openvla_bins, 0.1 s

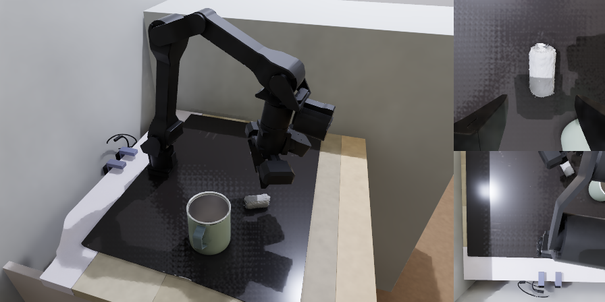R 77 57 730, -12 80 59, 15 61 -78, 50. Camera 566, 0 -81 -58

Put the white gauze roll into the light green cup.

135 139 136 125 117 142 150
